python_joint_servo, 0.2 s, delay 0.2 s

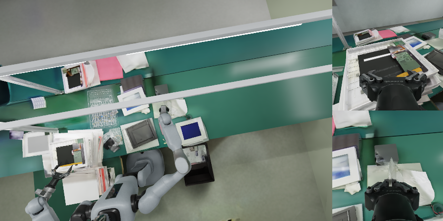R joints 33 35 -89 72 124 -41 24, 662 -446 223, 46 -5 -89, -11 -99 0, 9. L joints 143 -52 -112 -121 -52 34 51, 302 466 353, 74 -30 -60, -38 -92 0, 102. Camera 506 -450 1454, 9 -1 -100, -18 -98 -1
right.servo_j([0.577, 0.617, -1.552, 1.254, 2.159, -0.723, 0.415])
right.gripper.move(0.009)
left.servo_j([2.499, -0.901, -1.961, -2.109, -0.903, 0.590, 0.893])
left.gripper.move(0.102)

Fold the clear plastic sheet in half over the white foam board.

right.servo_j([0.722, 0.571, -1.761, 1.184, 2.090, -0.716, 0.199])
right.gripper.move(0.000)
